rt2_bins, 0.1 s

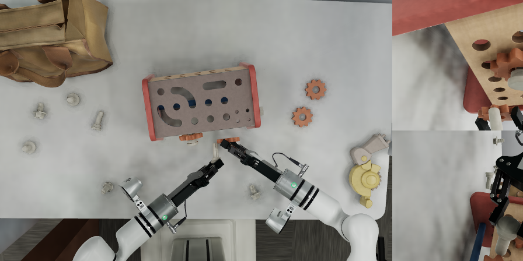R 353 -78 82, 49 79 -38, 12 37 92, 48. L 306 -40 92, 54 -74 -39, 20 -34 92, 25. Camera 489 4 858, -13 0 -99, 0 -100 0

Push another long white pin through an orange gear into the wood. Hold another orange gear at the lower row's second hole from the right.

0 130 130 127 128 128 128 99 129 127 127 129 128 128 203
